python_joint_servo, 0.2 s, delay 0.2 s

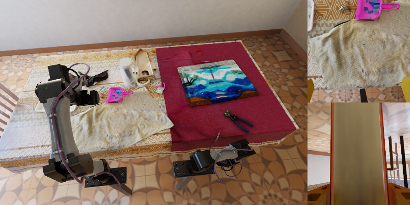R joints -76 204 121 -51 -37 32, 143 -406 -364, 46 68 -57, -82 57 1, 52. L joints 12 77 99 -84 7 10, 275 264 319, 47 -3 -88, -2 -100 2, 93. Camera -180 -26 912, 56 -3 -82, -9 -100 -3
right.servo_j([-1.333, 3.567, 2.113, -0.888, -0.652, 0.563])
right.gripper.move(0.052)
left.servo_j([0.204, 1.348, 1.723, -1.465, 0.122, 0.178])
left.gripper.move(0.093)

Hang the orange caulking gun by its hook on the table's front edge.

right.servo_j([-1.348, 3.575, 2.131, -0.910, -0.632, 0.528])
right.gripper.move(0.065)
